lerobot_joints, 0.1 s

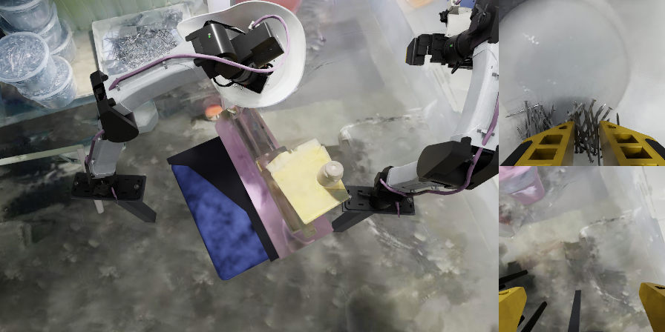R joints -13 78 97 -83 -6 -11, 279 -449 304, 45 -1 -89, -2 -100 0, 94. L joints -67 120 134 -77 -20 -36, 236 -22 262, 48 -26 -84, -45 -89 2, 20. Camera -262 -20 969, 34 1 -94, 5 -100 1
{"right_j1.pos": -13.3, "right_j2.pos": 78.2, "right_j3.pos": 97.4, "right_j4.pos": -82.8, "right_j5.pos": -5.8, "right_j6.pos": -11.0, "right_grip.pos": 100, "left_j1.pos": -67.2, "left_j2.pos": 120.2, "left_j3.pos": 133.9, "left_j4.pos": -76.7, "left_j5.pos": -19.7, "left_j6.pos": -36.2, "left_grip.pos": 21}

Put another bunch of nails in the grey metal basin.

{"right_j1.pos": -13.3, "right_j2.pos": 78.2, "right_j3.pos": 97.4, "right_j4.pos": -82.8, "right_j5.pos": -5.8, "right_j6.pos": -11.0, "right_grip.pos": 100, "left_j1.pos": -67.1, "left_j2.pos": 121.2, "left_j3.pos": 133.3, "left_j4.pos": -74.6, "left_j5.pos": -19.0, "left_j6.pos": -37.7, "left_grip.pos": 0}
